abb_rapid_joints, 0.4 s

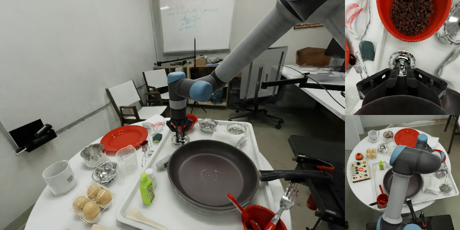R joints -209 -48 93 -135 -90 43, 645 -202 56, 0 0 -100, -95 -32 0, 14. Camera 443 386 473, 33 -83 -44, -94 -33 -8
MoveAbsJ [-208.8,-47.8,92.9,-135.1,-90.2,42.5], vmax, fine, tool0;
g_MoveTo 13.8;

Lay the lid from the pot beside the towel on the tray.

MoveAbsJ [-208.8,-47.0,92.9,-135.9,-90.1,42.5], vmax, fine, tool0;
g_MoveTo 0.0;
